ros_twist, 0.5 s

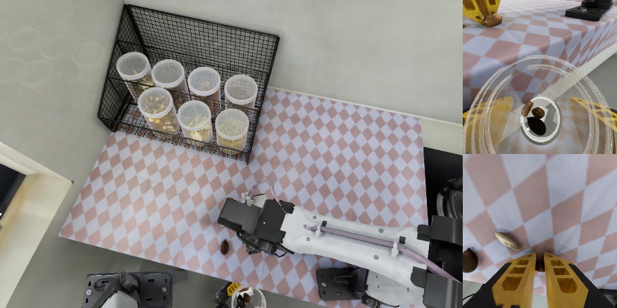R 110 -45 12, -1 -2 -100, 18 -98 2, 10. L -39 -13 -55, 56 -69 -46, -77 -63 1, 81. Camera 56 40 694, 39 -2 -92, -3 -100 1

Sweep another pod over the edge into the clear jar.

right_twist: {linear: {x: -0.102, y: 0.003, z: 0.000}, angular: {x: 0.00, y: -0.01, z: -0.60}}
right_gripper: {position: 0.010}
left_twist: {linear: {x: 0.001, y: 0.001, z: -0.001}, angular: {x: 0.01, y: 0.00, z: 0.01}}
left_gripper: {position: 0.071}
